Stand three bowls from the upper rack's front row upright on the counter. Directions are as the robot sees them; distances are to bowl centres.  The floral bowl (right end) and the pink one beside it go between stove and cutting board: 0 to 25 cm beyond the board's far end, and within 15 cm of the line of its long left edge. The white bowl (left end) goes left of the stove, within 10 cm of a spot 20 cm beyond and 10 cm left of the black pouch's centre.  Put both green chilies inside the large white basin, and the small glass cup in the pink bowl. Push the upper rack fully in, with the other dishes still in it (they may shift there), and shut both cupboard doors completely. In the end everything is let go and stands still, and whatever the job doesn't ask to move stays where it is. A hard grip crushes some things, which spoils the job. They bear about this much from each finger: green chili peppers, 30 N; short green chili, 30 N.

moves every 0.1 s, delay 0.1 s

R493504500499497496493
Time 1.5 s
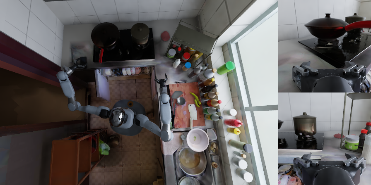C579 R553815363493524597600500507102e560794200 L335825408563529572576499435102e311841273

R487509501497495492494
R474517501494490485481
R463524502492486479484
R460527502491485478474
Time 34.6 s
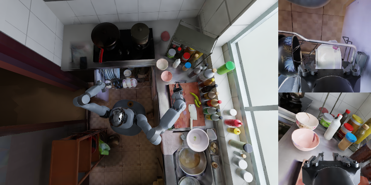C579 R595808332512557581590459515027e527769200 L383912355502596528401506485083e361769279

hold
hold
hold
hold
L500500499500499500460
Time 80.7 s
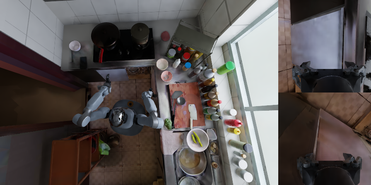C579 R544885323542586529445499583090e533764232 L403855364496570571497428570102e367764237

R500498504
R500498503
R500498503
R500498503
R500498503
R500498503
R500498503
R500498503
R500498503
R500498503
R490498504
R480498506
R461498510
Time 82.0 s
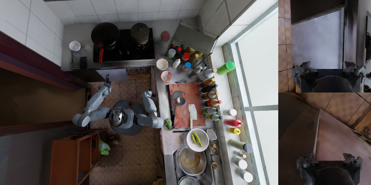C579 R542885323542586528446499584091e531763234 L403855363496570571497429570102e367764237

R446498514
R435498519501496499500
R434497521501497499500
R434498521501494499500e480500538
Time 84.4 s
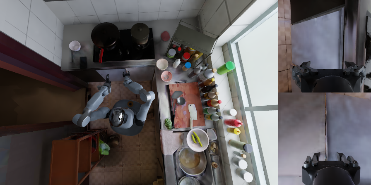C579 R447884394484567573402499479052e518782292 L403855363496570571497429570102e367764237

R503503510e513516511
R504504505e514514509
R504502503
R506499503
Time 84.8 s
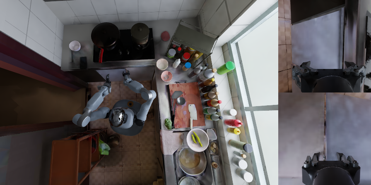C579 R446885397483568572402499478052e521786295 L403855363496570571497429570102e367764237

R506499503
R506499504
R506499504
R505499503
R505499503
R506499503
R506499503
R505499503
R505499503
R505499503
R507496493
R509494483
R515489463500501500510e527492478
R519486448499500499510e535488468
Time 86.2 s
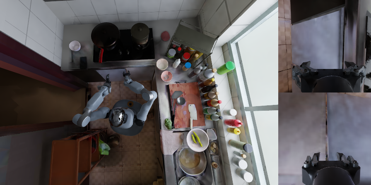C579 R449882393485567573402499480052e525785292 L403855363496570571497429570102e367764237

R528481444499499500536
R534477446499499499531
R531483459499500499532
R521489472500500499517
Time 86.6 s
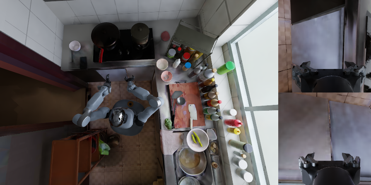C579 R460873374484567573402499480088e539780277 L403855363496570571497429570102e367764237

R512498484499500499509e506494482
R506502492e499495492
R503504496
R501505495
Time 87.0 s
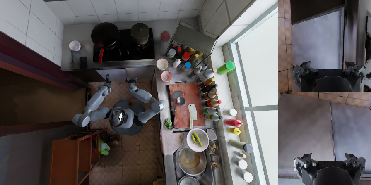C579 R464871370484567573402499480100e544779269 L403855363496570571497429570102e367764237

R501505495
R501504496
R501503497
R501502498
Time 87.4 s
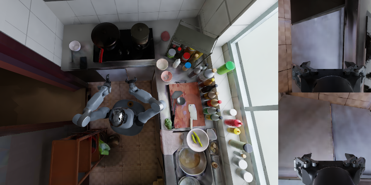C579 R464871369484567572402499479100e543778269 L403855363496570571497429570102e367764237

R501501499
hold
hold
hold
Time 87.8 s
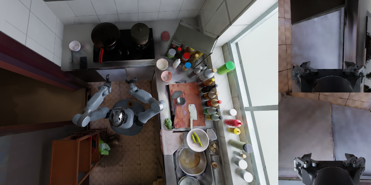C579 R464872369484567572402499479100e543778269 L403855363496570571497429570102e367764237

hold
hold
hold
hold
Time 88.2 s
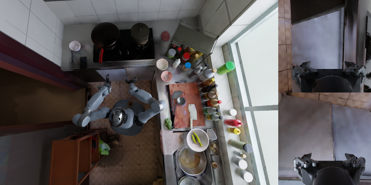C579 R464872369484568572402499479100e543778269 L403855363496570571497429570102e367764237

hold
hold
hold
hold
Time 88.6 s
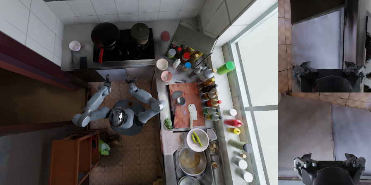C579 R464872369484568572402499479100e543778269 L403855363496570571497429570102e367764237

hold
hold
hold
hold
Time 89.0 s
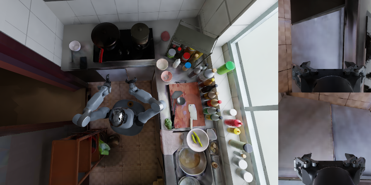C579 R464872369484568572402499479100e543778269 L403855363496570571497429570102e367764237

done
